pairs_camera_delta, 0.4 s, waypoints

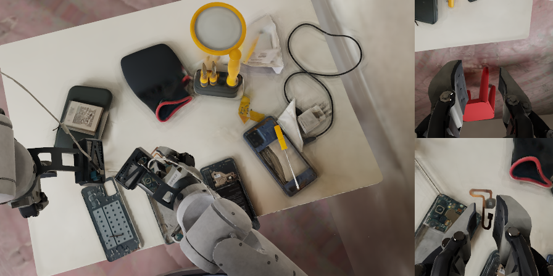R -86 41 1038, -42 -46 78, 60 -79 -14, 18. L -267 84 868, 0 24 97, 15 96 -24, 35. Camera 1084, 0 -25 -97

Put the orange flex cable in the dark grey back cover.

R: position x=-85 y=+80 z=-8 rotation rx=-0.3 ry=-5.6 rz=-22.7 grip=-14 | L: rotation rx=+0.1 ry=-0.1 rz=-0.1 grip=+1
